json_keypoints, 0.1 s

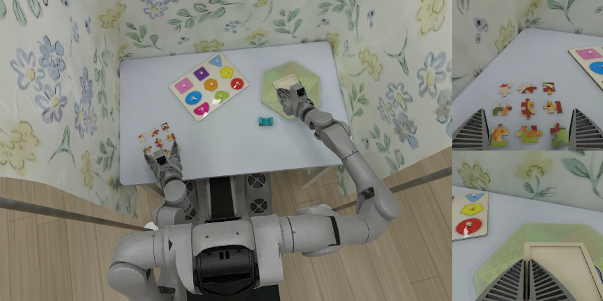R 612 -299 48, 75 25 -61, 32 -95 0, 4. L 387 226 77, 73 27 -62, 34 -94 0, 119. Camera -11 -11 1272, 29 -2 -96, -10 -99 -1
{"right": {"points": [521.6, -329.3, 120.4, 608.1, -287.4, 47.6, 615.9, -310.5, 47.5]}, "left": {"points": [299.1, 192.8, 151.5, 411.2, 160.4, 76.7, 363.4, 290.7, 77.3]}}

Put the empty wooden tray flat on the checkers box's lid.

{"right": {"points": [521.6, -330.1, 112.6, 608.7, -290.4, 39.6, 615.0, -309.4, 39.6]}, "left": {"points": [299.1, 193.2, 151.3, 411.4, 160.1, 76.6, 363.3, 291.5, 77.1]}}
